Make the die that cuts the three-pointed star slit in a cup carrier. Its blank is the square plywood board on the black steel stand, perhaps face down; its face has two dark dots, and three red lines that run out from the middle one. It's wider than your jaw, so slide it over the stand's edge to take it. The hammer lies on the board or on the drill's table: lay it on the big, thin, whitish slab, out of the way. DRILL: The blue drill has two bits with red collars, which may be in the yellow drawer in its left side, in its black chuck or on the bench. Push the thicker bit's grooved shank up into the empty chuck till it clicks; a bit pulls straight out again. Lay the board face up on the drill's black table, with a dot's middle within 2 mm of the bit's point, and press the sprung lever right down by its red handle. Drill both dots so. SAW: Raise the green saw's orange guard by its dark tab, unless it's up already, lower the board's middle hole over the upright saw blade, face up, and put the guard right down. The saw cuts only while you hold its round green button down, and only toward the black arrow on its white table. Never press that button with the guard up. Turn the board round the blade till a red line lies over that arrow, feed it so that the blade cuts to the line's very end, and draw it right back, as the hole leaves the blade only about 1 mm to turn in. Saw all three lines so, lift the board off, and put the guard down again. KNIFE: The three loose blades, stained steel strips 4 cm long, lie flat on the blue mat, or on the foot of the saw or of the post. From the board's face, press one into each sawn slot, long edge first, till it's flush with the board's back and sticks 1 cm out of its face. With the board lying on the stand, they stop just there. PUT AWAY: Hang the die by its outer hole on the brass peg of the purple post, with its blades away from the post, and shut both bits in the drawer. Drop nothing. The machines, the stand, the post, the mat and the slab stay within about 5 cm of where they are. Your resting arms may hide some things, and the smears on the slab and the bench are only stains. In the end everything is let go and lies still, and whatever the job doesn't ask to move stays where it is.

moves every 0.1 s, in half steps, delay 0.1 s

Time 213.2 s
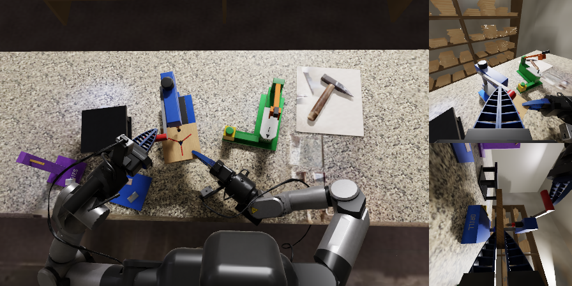C573 R474742314421501561499400501014e591715266 L450700319556526579582500442000e384720220

R499496486
R501498488
R501498488
R499498486
R499498490
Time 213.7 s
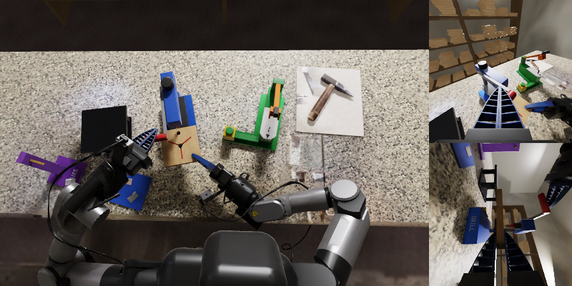C573 R474742311421501561499400501014e591715266 L450700320556526579582500442000e384720220

R499496490
R499496490
R499496490
R499498492
R499498492
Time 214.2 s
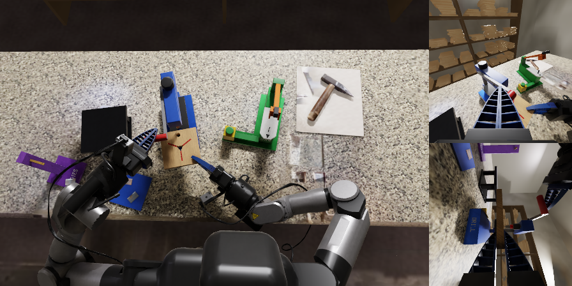C573 R474742309421501561499400501014e591716265 L450700320556526579582500442000e384720220

R499496492
R499496492
R499496492
R499496492
R499496492
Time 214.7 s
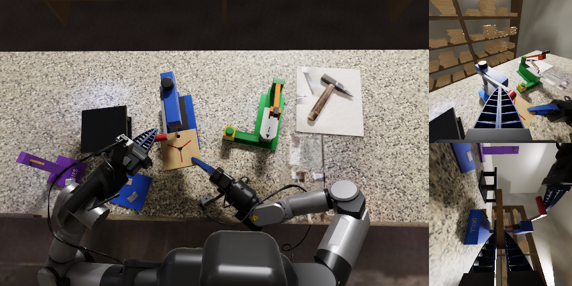C573 R474741307421501561499400501014e591716265 L450700320556526579582500442000e384720220

R499494492
R499494492
R499494492
R501496492
R501496494
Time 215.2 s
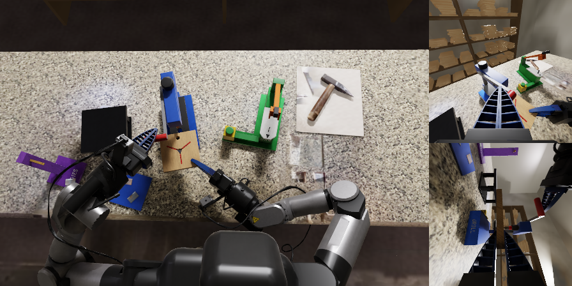C573 R474741306421501561499400501014e591716265 L450700320556526579582500442000e384720220

R500498498
hold
hold
R517488486500496500490e518474500
R555464463496490500490e552418497
R585438446494490501490e575376485
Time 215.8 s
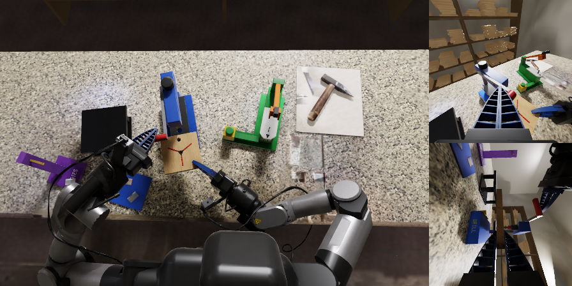C573 R479738302419502558500400504014e595711265 L450700320556526579582500442000e384720220

R574440457494494501490e562394476
R534468477e529448485
R507490493
R500496498
R500496500
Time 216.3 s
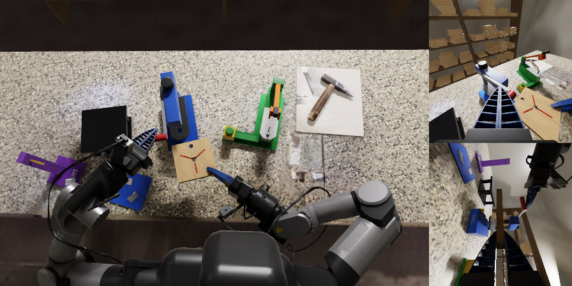C573 R488731297417504556500400507014e605696261 L450700320556526579582500442000e384720220

R500496500
R500496500
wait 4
R513498511500504502490e507504491
R552496543501516506490e529506469
R610500582501532510490e555506441
R662506601503542508490e570498413
R698516598504544502490e571484397
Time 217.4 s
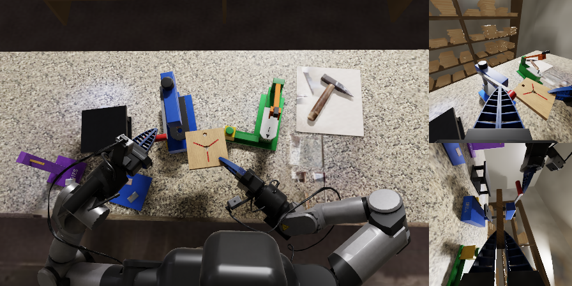C573 R507729310428498570507400504014e612695252 L450700320556526579582500442000e384720220

R710520577503542494490e562470394
R698522552503536488490e547460403
R659516527503526486490e529460425
R602512513501516488490e516472454
R543506504499508494490e506488481
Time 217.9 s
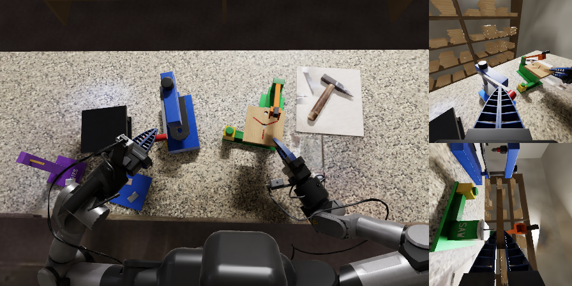C573 R546732321447499585501400500014e623689233 L450700320556526579582500442000e384720220

R510502501
hold
hold
hold
R502506500
R502510500
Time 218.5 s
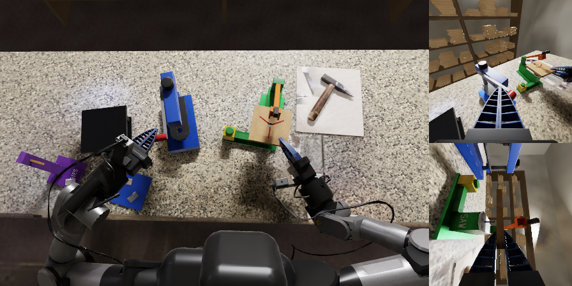C573 R550733322449500586500400500014e624688231 L450700320556526579582500442000e384720220

R500512500
R500510498
R500508498
R500508500
R500514500
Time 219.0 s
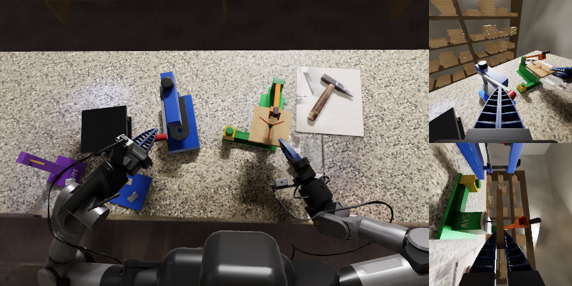C573 R550735321449500586500400500014e623689231 L450700320556526579582500442000e384720220

R500518500
R500518500
R500514500
R502514500
R502514500
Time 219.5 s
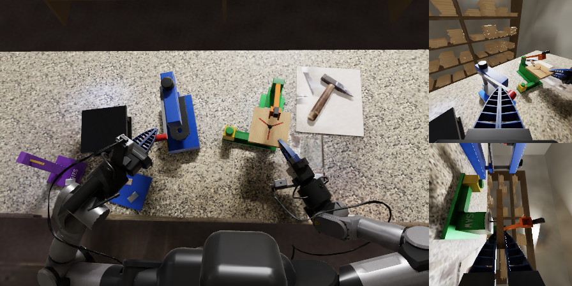C573 R550737322449500586499400500014e623691232 L450700320556526579582500442000e384720220

R500512500
R500512500
R500512500
R500512500
R500510498
